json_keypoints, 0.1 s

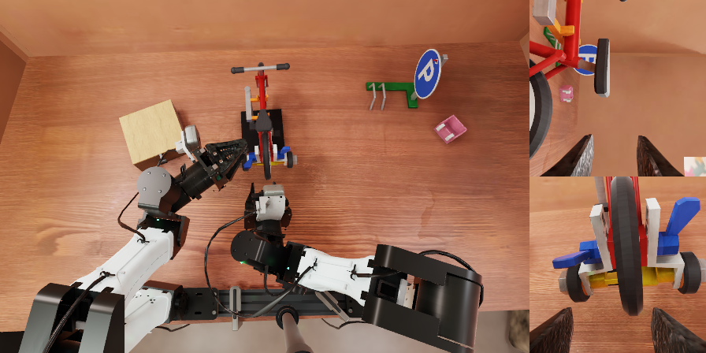R 257 38 113, 96 9 -26, 6 -99 -12, 50. L 311 80 226, 60 -80 1, -1 0 100, 30. Camera 60 23 786, 32 2 -95, -1 -100 -2
{"right": {"points": [141.2, 27.3, 144.7, 254.5, 72.4, 117.5, 258.7, 3.5, 109.4]}, "left": {"points": [238.5, 175.6, 224.7, 310.5, 79.8, 250.5, 311.2, 79.9, 200.9]}}

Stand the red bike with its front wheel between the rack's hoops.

{"right": {"points": [125.9, 26.1, 151.6, 240.0, 70.4, 126.0, 243.0, 1.4, 115.7]}, "left": {"points": [245.0, 168.8, 212.6, 325.9, 80.7, 239.7, 326.6, 80.4, 189.2]}}
